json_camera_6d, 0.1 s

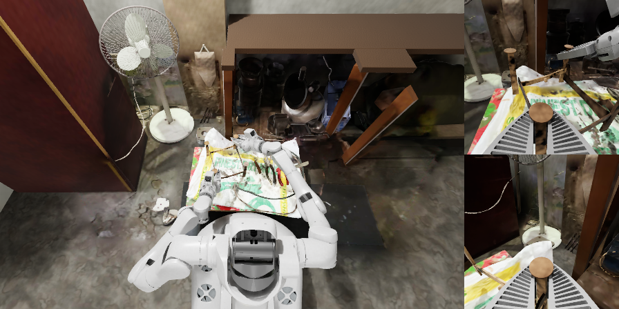R 12 -100 1487, -63 -25 74, 70 -59 40, 18. L -91 93 1358, 13 -46 88, 99 11 -9, 19. Camera 1323, -2 -57 -82
{"right": {"position": [0.012, -0.100, 1.487], "rotation": [-0.337, -0.770, -0.542, 0.702, -0.589, 0.400], "gripper": 0.018}, "left": {"position": [-0.091, 0.093, 1.358], "rotation": [0.052, -0.882, -0.468, 0.990, 0.105, -0.089], "gripper": 0.019}}

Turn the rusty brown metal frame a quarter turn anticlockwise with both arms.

{"right": {"position": [-0.015, -0.096, 1.481], "rotation": [-0.387, -0.723, -0.573, 0.590, -0.671, 0.449], "gripper": 0.012}, "left": {"position": [-0.081, 0.106, 1.343], "rotation": [-0.021, -0.881, -0.472, 1.000, -0.018, -0.011], "gripper": 0.014}}
